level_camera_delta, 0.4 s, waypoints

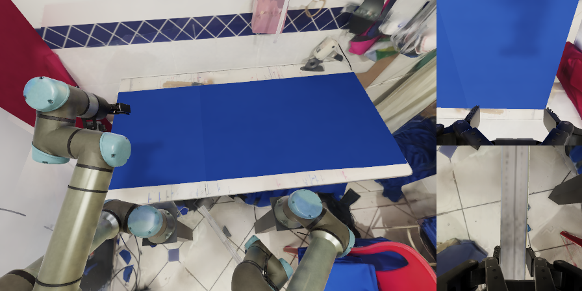R 178 1282 -170, 0 100 0, 79 0 61, 38. L -397 585 453, -4 87 50, -100 1 -9, 87. Camera 1021, -2 88 47, 100 2 0

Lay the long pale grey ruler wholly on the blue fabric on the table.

R477362455500495500462
